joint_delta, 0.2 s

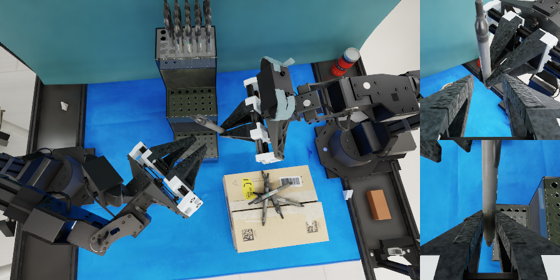R joints 3 -19 14 -7 35 7, -4 -27 356, 1 85 -52, 100 -1 0, 8. L joints -32 -5 19 95 73 -125, -37 32 388, 65 -76 1, -72 -61 34, 24. Camera -146 18 779, 29 -3 -96, -11 -99 0

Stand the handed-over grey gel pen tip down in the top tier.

R499501488504491500492 L536511479514473495501
